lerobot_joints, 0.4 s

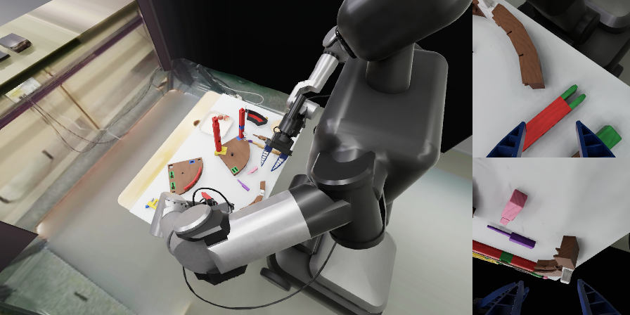R joints -39 -61 88 -113 -42 6 58, 197 -26 78, 11 73 -67, -95 -13 -30, 45. L joints -61 59 -96 -63 -45 -69 56, 246 247 66, -47 -44 -77, -64 77 -4, 42. Camera 104 436 910, 24 -45 -86, -88 -47 0
{"right_j1.pos": -38.7, "right_j2.pos": -61.5, "right_j3.pos": 88.4, "right_j4.pos": -113.4, "right_j5.pos": -41.8, "right_j6.pos": 6.2, "right_j7.pos": 58.5, "right_grip.pos": 44, "left_j1.pos": -61.0, "left_j2.pos": 59.0, "left_j3.pos": -96.0, "left_j4.pos": -63.5, "left_j5.pos": -45.0, "left_j6.pos": -68.6, "left_j7.pos": 55.6, "left_grip.pos": 41}

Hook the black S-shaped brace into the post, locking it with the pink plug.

{"right_j1.pos": -44.2, "right_j2.pos": -61.6, "right_j3.pos": 93.6, "right_j4.pos": -113.4, "right_j5.pos": -26.7, "right_j6.pos": 5.1, "right_j7.pos": 43.0, "right_grip.pos": 44, "left_j1.pos": -65.9, "left_j2.pos": 67.0, "left_j3.pos": -99.0, "left_j4.pos": -73.0, "left_j5.pos": -54.3, "left_j6.pos": -63.5, "left_j7.pos": 57.4, "left_grip.pos": 41}
